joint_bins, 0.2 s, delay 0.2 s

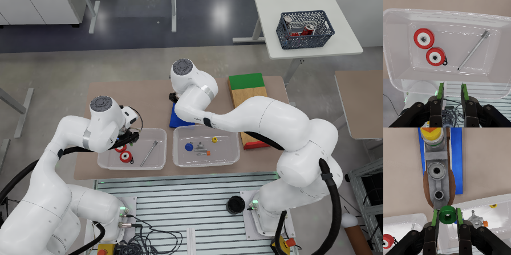R joints 9 1 38 -109 -9 116 62, 428 4 228, 16 -1 -99, -16 -99 -1, 29. L joints -17 -52 -10 -155 -8 104 -18, 254 269 199, 0 0 -100, 0 -100 0, 30. Camera -146 5 1179, 43 -3 -90, -5 -100 1

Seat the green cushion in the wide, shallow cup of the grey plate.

129 134 126 132 120 130 131 0 128 128 128 128 128 128 128 87
